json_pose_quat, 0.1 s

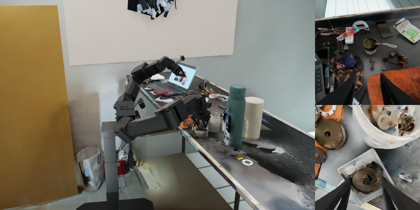R 543 -205 58, 21 17 -96, 64 -77 0, 51. L 544 318 224, 77 0 -64, 0 -100 0, 40. Base. Camera 79 -1732 756, 12 93 -34, 99 -13 0
{"right": {"position": [0.543, -0.205, 0.058], "rotation": [0.047, -0.931, -0.337, -0.130], "gripper": 0.051}, "left": {"position": [0.544, 0.318, 0.224], "rotation": [0.003, -0.906, 0.000, -0.424], "gripper": 0.040}, "base": [0.000, 0.000, 0.000]}

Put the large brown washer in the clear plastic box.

{"right": {"position": [0.543, -0.204, 0.053], "rotation": [0.047, -0.931, -0.338, -0.129], "gripper": 0.041}, "left": {"rotation": [0.003, -0.906, 0.001, -0.424], "gripper": 0.039}}
